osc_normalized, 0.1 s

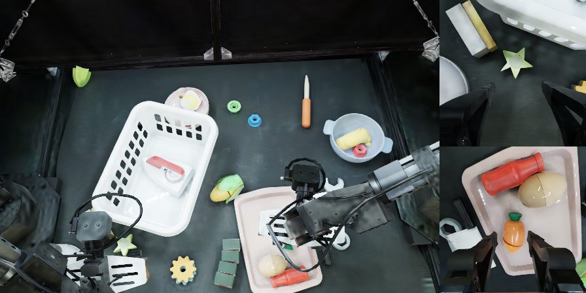R -73 -134 52, 11 -4 -99, 16 99 -2, 38. L -104 212 62, 48 -1 -88, 5 -100 4, 58. Camera -226 4 791, 44 0 -90, -4 -100 -2

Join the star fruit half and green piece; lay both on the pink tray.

[0.002, -0.001, -0.005, 0.000, 0.000, 0.000, -0.21, 0.001, 0.002, 0.000, 0.001, 0.005, -0.001, -0.93]
